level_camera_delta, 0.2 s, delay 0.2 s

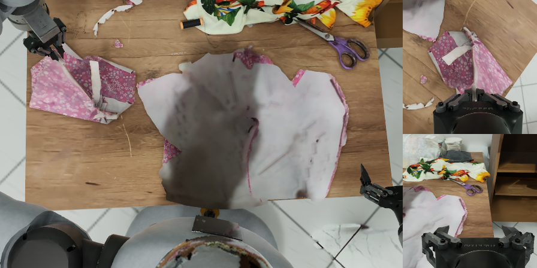R 402 1091 129, -7 60 80, 100 0 8, 102. L -325 1103 371, 4 99 -15, -77 -7 -64, 9. Camera 1225, 0 98 17, 100 0 0

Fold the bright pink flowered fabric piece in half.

L500526526485506497491
